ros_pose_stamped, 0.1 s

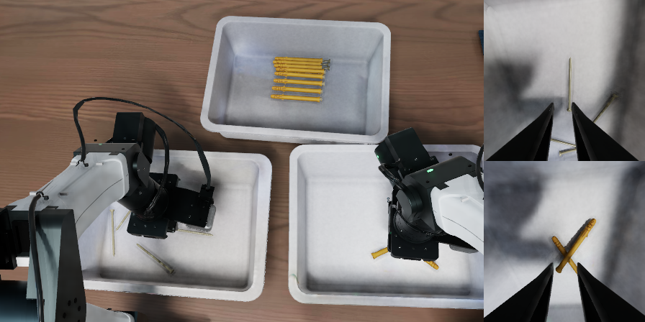R 209 -156 40, 1 -1 -100, -100 5 -1, 33. L 221 226 34, -1 -17 -99, -100 10 0, 25. Camera -5 10 873, 37 12 -92, 8 -99 -10
right_pose: {position: {x: 0.2094, y: -0.1559, z: 0.0395}, orientation: {x: 0.690, y: -0.723, z: 0.008, w: 0.003}}
right_gripper: {position: 0.0329}
left_pose: {position: {x: 0.2212, y: 0.2262, z: 0.0340}, orientation: {x: 0.670, y: -0.738, z: 0.058, w: 0.061}}
left_gripper: {position: 0.0253}

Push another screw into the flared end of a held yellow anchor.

right_pose: {position: {x: 0.2073, y: -0.1570, z: 0.0289}, orientation: {x: 0.690, y: -0.723, z: 0.004, w: 0.014}}
right_gripper: {position: 0.0336}
left_pose: {position: {x: 0.2091, y: 0.2253, z: 0.0213}, orientation: {x: 0.670, y: -0.737, z: 0.050, w: 0.074}}
left_gripper: {position: 0.0246}
